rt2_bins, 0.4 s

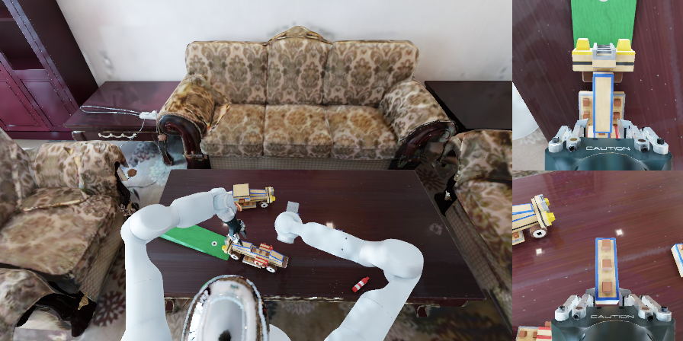R 576 -175 218, 49 -14 -86, -28 -96 0, 31. L 550 50 144, -11 -31 -95, 95 -32 0, 43. Camera -81 -59 1262, 70 4 -71, 3 -100 -3

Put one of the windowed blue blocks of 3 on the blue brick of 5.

0 82 195 101 128 128 121 255 128 128 128 128 128 128 145
